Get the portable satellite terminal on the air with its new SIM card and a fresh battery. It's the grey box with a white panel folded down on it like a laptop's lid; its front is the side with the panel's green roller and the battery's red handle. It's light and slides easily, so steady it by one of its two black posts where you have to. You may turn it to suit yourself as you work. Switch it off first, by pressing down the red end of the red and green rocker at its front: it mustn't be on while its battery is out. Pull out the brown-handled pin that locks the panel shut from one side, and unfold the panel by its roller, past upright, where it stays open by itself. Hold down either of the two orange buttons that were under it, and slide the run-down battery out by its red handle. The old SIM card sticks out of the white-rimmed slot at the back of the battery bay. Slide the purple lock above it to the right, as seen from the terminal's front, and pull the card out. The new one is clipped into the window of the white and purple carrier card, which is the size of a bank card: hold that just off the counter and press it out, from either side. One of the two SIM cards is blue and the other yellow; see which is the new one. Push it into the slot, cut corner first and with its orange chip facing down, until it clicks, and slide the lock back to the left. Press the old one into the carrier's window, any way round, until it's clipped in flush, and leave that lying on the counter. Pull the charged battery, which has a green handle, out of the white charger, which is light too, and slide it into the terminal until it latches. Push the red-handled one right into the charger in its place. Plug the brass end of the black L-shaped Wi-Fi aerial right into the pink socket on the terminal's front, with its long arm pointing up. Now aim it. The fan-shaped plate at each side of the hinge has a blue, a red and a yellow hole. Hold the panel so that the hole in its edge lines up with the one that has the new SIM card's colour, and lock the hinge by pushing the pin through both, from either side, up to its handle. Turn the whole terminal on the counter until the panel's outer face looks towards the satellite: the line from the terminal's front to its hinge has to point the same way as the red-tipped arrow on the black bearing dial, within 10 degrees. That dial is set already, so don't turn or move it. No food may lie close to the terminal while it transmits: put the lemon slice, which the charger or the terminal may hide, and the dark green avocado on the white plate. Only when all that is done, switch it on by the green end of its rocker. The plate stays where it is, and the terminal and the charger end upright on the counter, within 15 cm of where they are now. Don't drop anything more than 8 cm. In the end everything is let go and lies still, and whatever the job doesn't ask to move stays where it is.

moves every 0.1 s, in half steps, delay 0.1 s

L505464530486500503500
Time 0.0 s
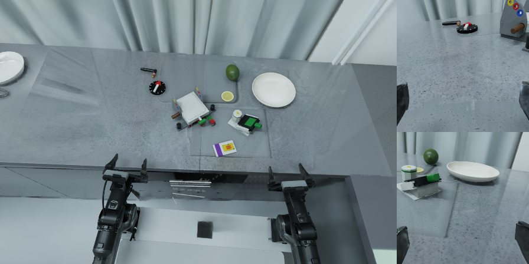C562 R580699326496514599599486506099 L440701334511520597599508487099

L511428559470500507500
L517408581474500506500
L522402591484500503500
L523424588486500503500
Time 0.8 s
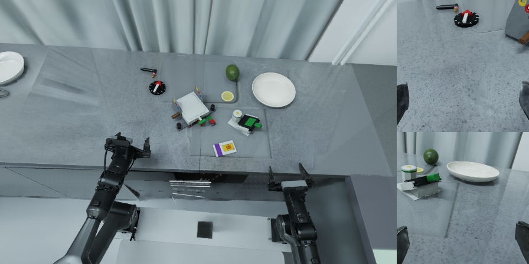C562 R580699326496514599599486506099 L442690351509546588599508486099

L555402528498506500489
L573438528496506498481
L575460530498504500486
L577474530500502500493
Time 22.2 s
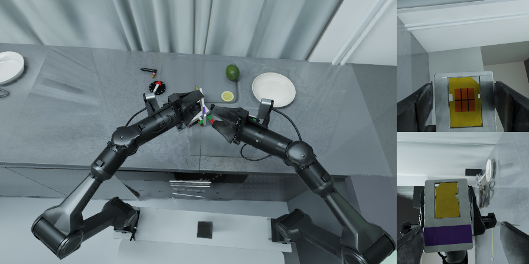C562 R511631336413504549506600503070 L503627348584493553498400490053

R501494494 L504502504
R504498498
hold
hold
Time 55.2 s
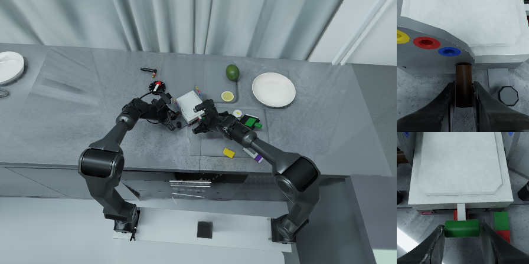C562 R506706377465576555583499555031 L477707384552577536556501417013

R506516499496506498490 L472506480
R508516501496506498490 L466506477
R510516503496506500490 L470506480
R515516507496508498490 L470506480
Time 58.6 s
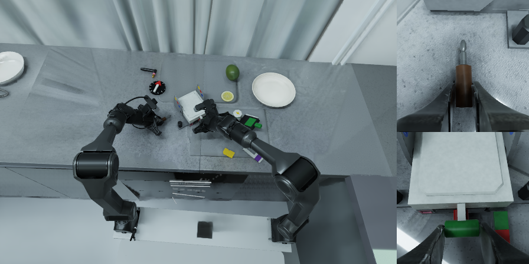C562 R507706376468578554585499552031 L462713380549581533557499418013

R479396514519496512490 L502510498
R475390518523496514490 L504504496
R474386522525494516490 L504504496
R472386524525494516490 L503504494
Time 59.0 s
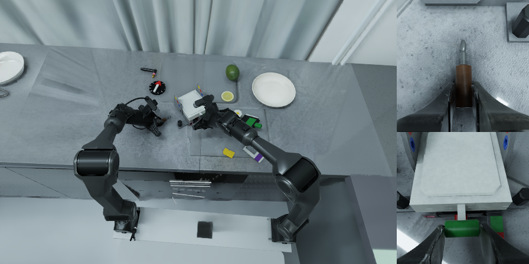C562 R507700378468577555586499552031 L462715381549581533556500417013

R470386527525494516490 L503504494
R470392525523494516490 L503504494
R470404523521494514490 L502504496
R471416518519494512490 L500502496
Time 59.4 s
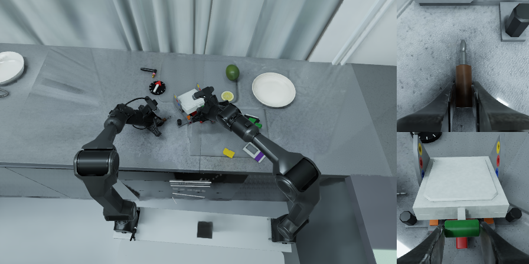C562 R504690382464572560586499552031 L462715381549580533556501417013

R475430512517494511490 L500502496
R475436512517494511490 L500502496
R473436512517494511490
R473436514517494511490
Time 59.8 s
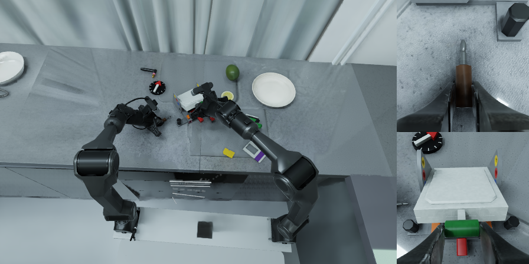C562 R503687384464570561586499552031 L462715381549580534556501417013

R473434514517494511490
R473434512519494510490
R475434512519494512490
R477436508517494511490
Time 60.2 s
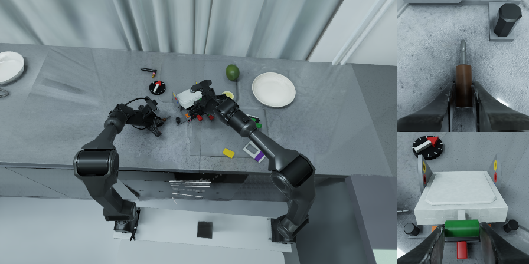C562 R502686386463569562586499551031 L462715381549580534556501417013

R478436504517494511490
R480438502517494511490
R482440500515494511490
R480440502515494511490
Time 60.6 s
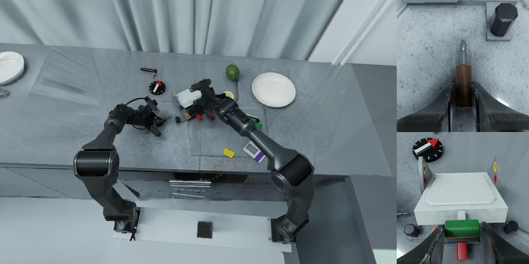C562 R501686387463569563586499551031 L462715381549580534556501417013

R482440502517494511490
R482444500515494509490
R486454497513494507490
R490464495508496505490
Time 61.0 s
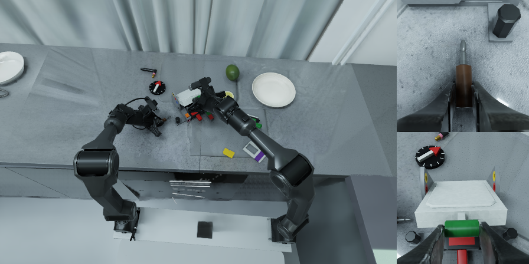C562 R500683388461566565585499552031 L462715381549580534556501417013

R494474495506498503490
R496486496
R498494498
hold
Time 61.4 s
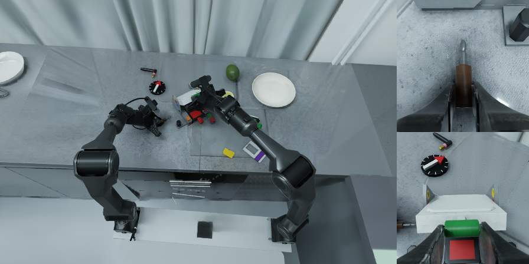C562 R499680388459563566585499553031 L462715381549580534556501417013

hold
hold
R495486510504500504490 L500502500500500500515
R488470519510500505490 L500502500500500500515
R480462530513500509490 L500476500500500500512
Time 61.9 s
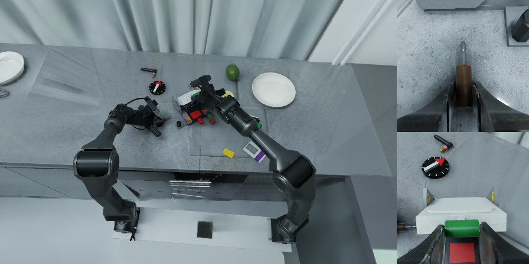C562 R499678388458562567585499553031 L462715380549580533556500417020

R477468538515500511490 L500450502
R475476542515500509490 L500452504
R476480546515500509490 L503456508
R474482550517502511490 L505464514508500497500
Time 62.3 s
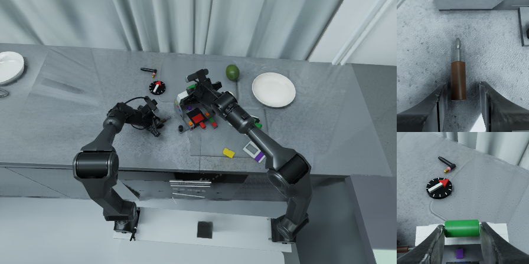C562 R495672392455555571584499554031 L461714378548582530556498417027

R474482552517502511490 L505468516508500497500
R474482552517502511490 L505468516510498497500
R476484552517500511490 L505468516510498497500
R478486550517500513490 L503474514508498497500
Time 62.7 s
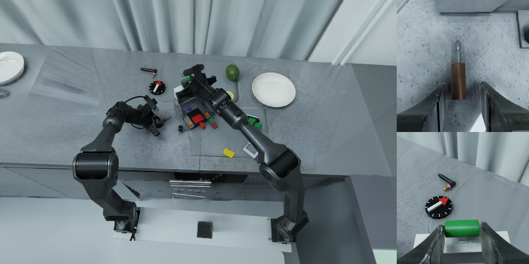C562 R489671400453546575584499554032 L461712379548582531555499417027

R482486546517500511490 L503482512
R485486539515502511490 L502490506
R491490531513502507490 L502496502
R494490525511502507490
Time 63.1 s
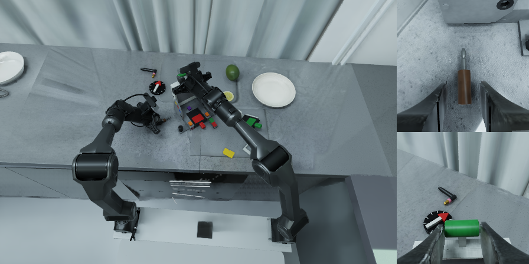C562 R485671407451539578584500554032 L462709380548581533556500417027

R496492522510500505490
R498494520510500505490
R498494520510500505490
R498496520508502505490
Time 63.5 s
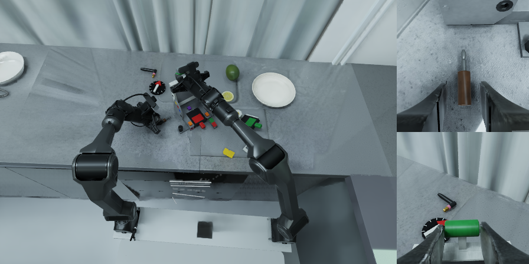C562 R483672409450535579584500554032 L462709380549581533556500417027

R501494516506502503490
R505492512
R507492507
R506492505
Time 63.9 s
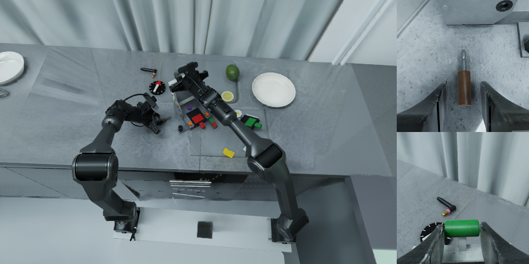C562 R482673411449532580585500553032 L462709380549581533556500417027

R508492505
R508492505
R506492505
R506492503
R506492503
R506492503
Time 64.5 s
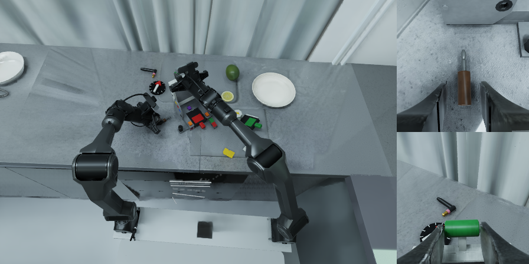C562 R482673411450532580585500553032 L462709380549581533556500417027

R504494502
R502494502
R500496500
R500496498
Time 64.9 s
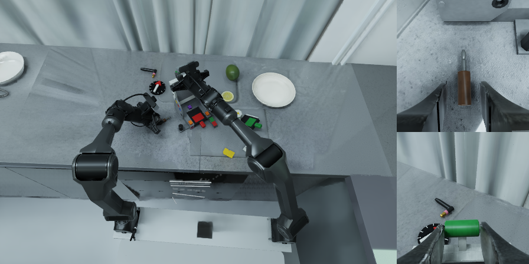C562 R483672412450532581585500553032 L462709380549581533556500417027

R500496498
R498496498
hold
R500496498
R500496498
R500498498500500500519
R500498498500500500519
R500498498500500502516
R500508500
R500518502
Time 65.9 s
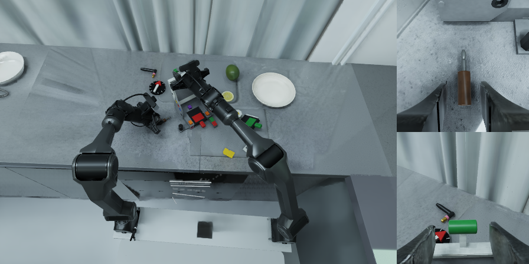C562 R483669412449528581584499553049 L462709380549581533556500417027

R500520502
R500520502
R511514485492500497500
R521508468489500493500
R532520451485500489500 L508494495498500498500
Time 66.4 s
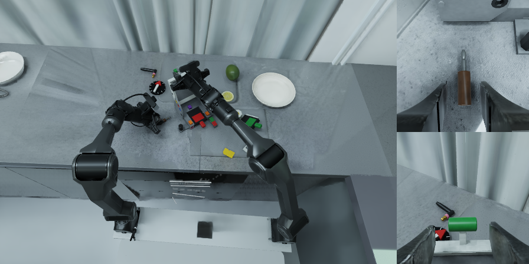C562 R484671411449531581585499553049 L462709380549581533556500417027

R535530443481500490500 L515488491496500494500
R535542439479500488500 L519482488493498493500
R533558439477500488493 L529476484491500491493
R531566437477500486493 L535470481491500491493
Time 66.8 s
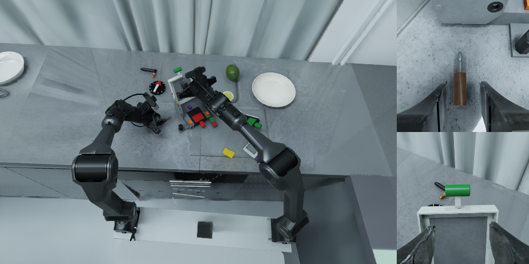C562 R491674402452541578585499553048 L463708379550580532557497418025

R529570437477498486500 L538468479491500491500
R518554454481498490500 L529476484493500493500
R520556454481500488500 L535470481491498491493
R524564448479500488500 L544462476489498489493
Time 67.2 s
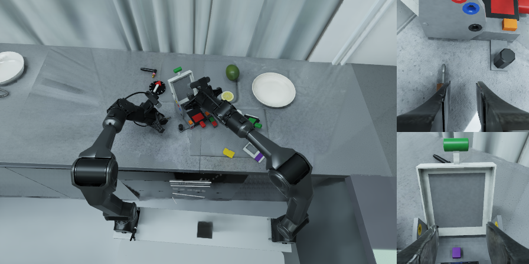C562 R496681393455551573585499553043 L468703376553579530559491420019

R531576439475500484500 L554452469487498485500
R522564454479498488500 L542464474489498489500
R522566452479498488492 L542468478489498489494
R526570446477498486492 L549468482487498487494
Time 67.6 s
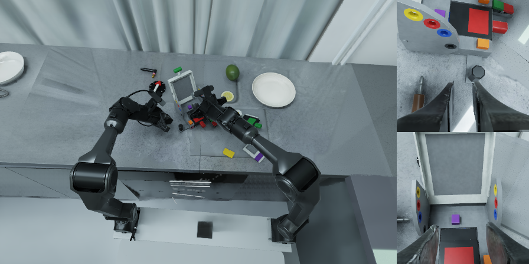C562 R501688386458559569585499553043 L474697373558577527560483422014

R531582439472500482500 L557462481485498485500
R524570452477500484500 L545470486489498487500
R524572450477500484500 L546486500491498489500
R526574448477498484500 L549500512493498491500
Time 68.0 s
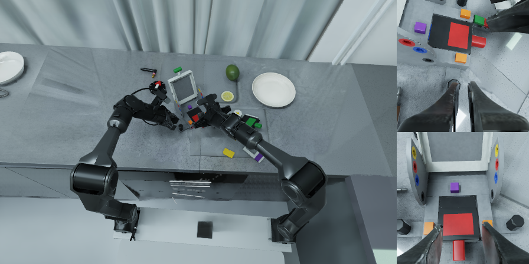C562 R506694379461567563585499553035 L480693370562575523560474425007

R526578446475498484500 L552506518493498491500
R519566458479498488500 L538510519495498492500
R510550473485500491500 L526520522498498494493
R503540484489500491500 L520526524500498496493
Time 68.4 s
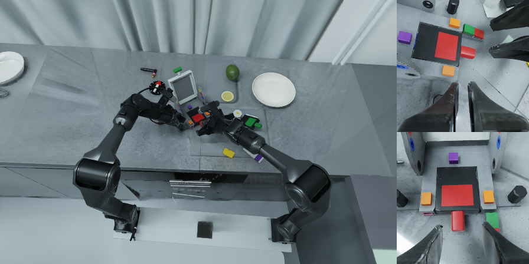C562 R510700372464573558585500553035 L487693371565574520559468426007

R501534488489500493500 L520528524
R501534490491498493500 L518528521500500498500
R501534490491498493500 L515524517
R501532492491500493500 L515522513
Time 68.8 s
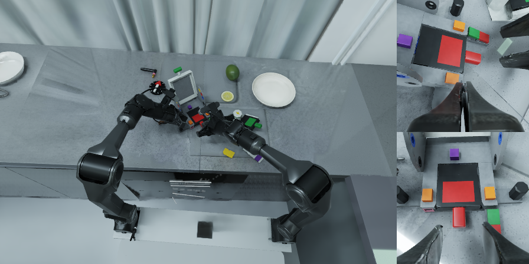C562 R510701371465574557585500553035 L489697373566573520560466427000

R499528494492500495500 L515520513
R500520496494500497500 L513518513502500498500
R500510498 L513520511
L511516507
